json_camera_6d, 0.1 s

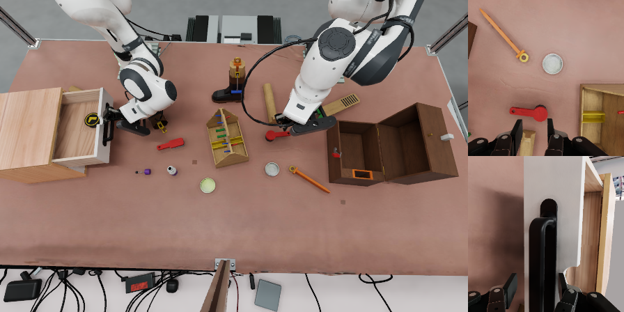R -520 -139 872, -86 27 44, -50 -21 -84, 54. L 195 -105 723, 0 32 95, -97 22 -8, 33. Camera 936, 0 -32 -95
{"right": {"position": [-0.520, -0.139, 0.872], "rotation": [0.133, 0.939, -0.318, -0.497, -0.214, -0.841], "gripper": 0.054}, "left": {"position": [0.195, -0.105, 0.723], "rotation": [0.236, 0.920, -0.313, -0.972, 0.222, -0.079], "gripper": 0.033}}

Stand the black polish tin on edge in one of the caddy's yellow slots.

{"right": {"position": [-0.518, -0.140, 0.871], "rotation": [0.134, 0.938, -0.318, -0.497, -0.214, -0.841], "gripper": 0.055}, "left": {"position": [0.195, -0.105, 0.723], "rotation": [0.237, 0.920, -0.312, -0.972, 0.223, -0.080], "gripper": 0.033}}
